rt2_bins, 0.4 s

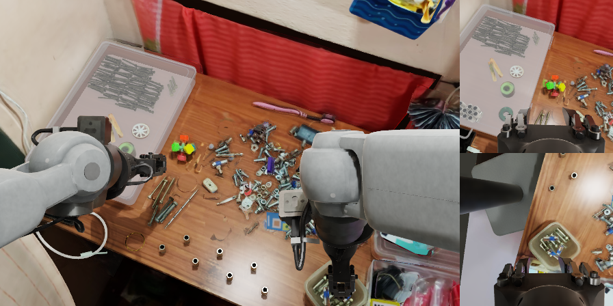R 283 -190 127, -22 -13 -97, 95 -26 -18, 50. L 562 90 131, 48 -27 -84, -28 -95 14, 55. Camera 125 22 914, 48 -9 -87, -19 -98 0

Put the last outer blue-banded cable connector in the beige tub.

0 127 129 128 128 128 128 113 128 128 128 128 128 128 95
